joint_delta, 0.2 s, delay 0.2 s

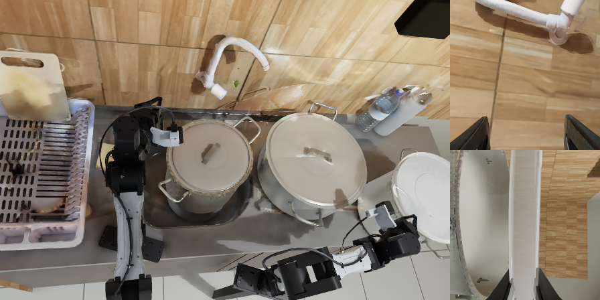R joints -61 73 45 21 -23 -93, 259 -563 280, 78 -61 -12, 10 -7 99, 15. L joints 22 47 57 -22 29 80, 298 258 368, 97 -15 -18, -21 -24 -95, 55. Camera -188 134 1161, 47 -9 -88, 23 -95 22

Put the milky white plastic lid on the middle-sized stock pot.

R498503504515518513485 L502508509491505500501
